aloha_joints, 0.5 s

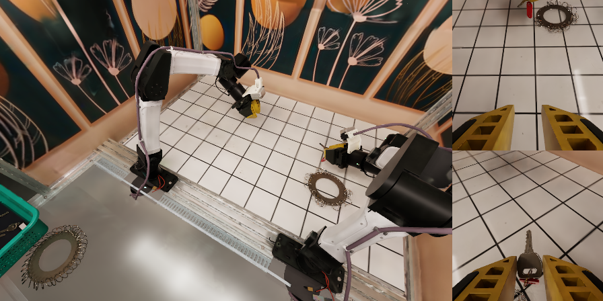R joints -13 97 52 -15 -55 -52, 376 -259 97, 48 72 -51, 82 -57 -3, 23. L joints -19 109 87 -43 45 58, 369 45 152, 3 -76 -65, -100 -2 -2, 23. Camera -185 -131 637, 54 30 -79, 49 -87 0
[-0.339, 1.906, 1.522, -0.757, 0.783, 1.016, 0.25, -0.222, 1.686, 0.909, -0.262, -0.953, -0.913, 0.25]

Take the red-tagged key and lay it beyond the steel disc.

[-0.336, 1.903, 1.532, -0.822, 0.798, 1.053, 0.26, -0.273, 1.828, 0.865, 0.158, -0.645, -0.534, 0.00]
